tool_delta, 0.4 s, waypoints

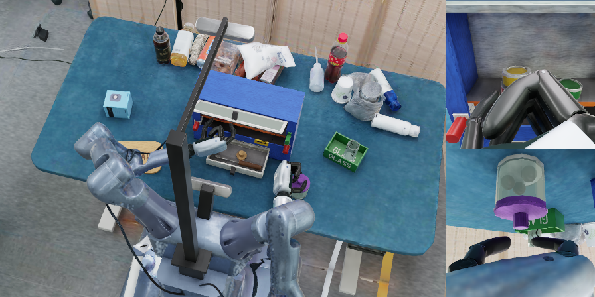R 259 1689 846, 75 58 33, -40 -1 92, 26, tips -2 95 117, -15 119 145, -20 78 90, -37 80 83, -54 81 72. L -8 1628 1017, 28 14 95, 96 0 -29, 55, tips 2 88 132, 19 133 152, 19 79 82, 36 83 73, 54 83 67. Camera 1787, 0 87 49, 100 0 0

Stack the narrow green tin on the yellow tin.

R500500500500500500506t500500500i500500500l500500500 L481586515500496500499t500500500i500499500r500500500l500500500
